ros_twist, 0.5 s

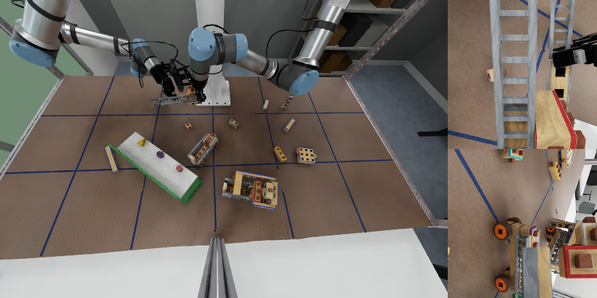R 276 -206 230, 73 51 -45, 25 41 88, 24. L 308 -80 292, -34 -18 -92, -87 -32 38, 63. Camera 857 1 809, -41 7 -91, 6 100 5

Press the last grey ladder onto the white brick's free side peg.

right_twist: {linear: {x: 0.033, y: 0.030, z: -0.015}, angular: {x: 0.00, y: 0.00, z: 0.00}}
right_gripper: {position: 0.000}
left_twist: {linear: {x: 0.000, y: 0.000, z: 0.000}, angular: {x: 0.00, y: 0.00, z: 0.00}}
left_gripper: {position: 0.023}
